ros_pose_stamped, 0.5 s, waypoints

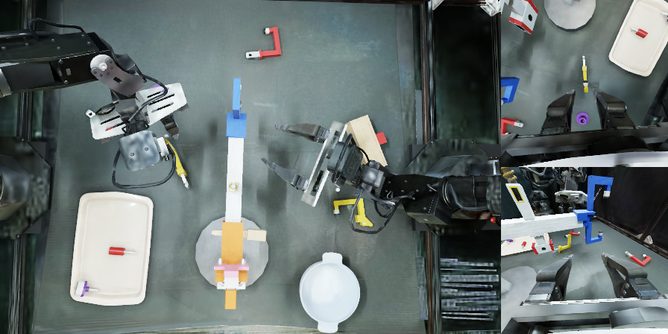R 76 -75 118, 38 91 -18, 92 -39 1, 57. L 88 127 102, -37 -19 -91, -36 93 -4, 36. Camera -3 -2 699, 7 -5 -100, 0 -100 5
right_pose: {position: {x: 0.0756, y: -0.0748, z: 0.1181}, orientation: {x: -0.638, y: -0.427, z: -0.535, w: 0.351}}
right_gripper: {position: 0.0572}
left_pose: {position: {x: 0.0879, y: 0.1266, z: 0.1018}, orientation: {x: 0.177, y: -0.961, z: 0.060, w: 0.204}}
left_gripper: {position: 0.0357}

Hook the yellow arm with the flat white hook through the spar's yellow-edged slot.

right_pose: {position: {x: 0.0754, y: -0.0749, z: 0.1179}, orientation: {x: -0.639, y: -0.428, z: -0.535, w: 0.351}}
right_gripper: {position: 0.0577}
left_pose: {position: {x: 0.0514, y: 0.1152, z: 0.0193}, orientation: {x: 0.198, y: -0.946, z: 0.056, w: 0.251}}
left_gripper: {position: 0.0363}
